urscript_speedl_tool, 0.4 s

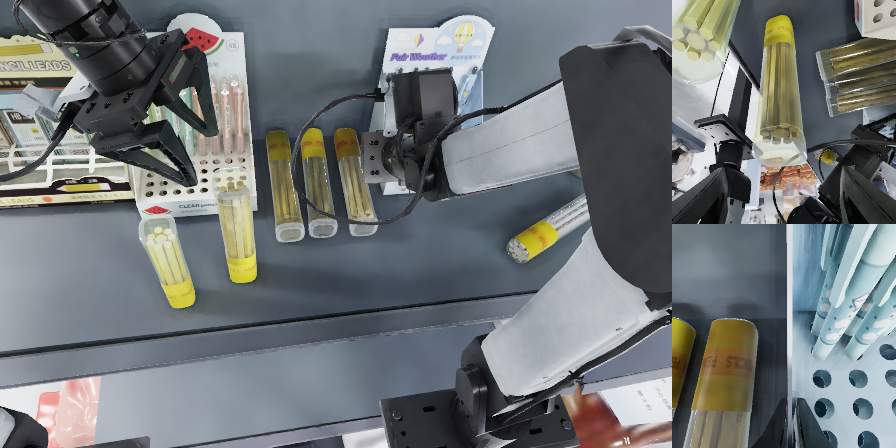R 111 503 488, -12 67 73, 99 0 16, 5. L -107 332 310, 44 89 -7, 15 1 99, 63. Camera 546, 6 82 57, 100 -8 0

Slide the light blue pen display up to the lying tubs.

speedl(in_tool([0.000, -0.011, 0.000, 0.00, 0.00, -0.01]), a=5) # right
rq_move(243) # right
speedl(in_tool([0.000, 0.000, 0.000, 0.00, 0.00, 0.00]), a=5) # left
rq_move(91) # left
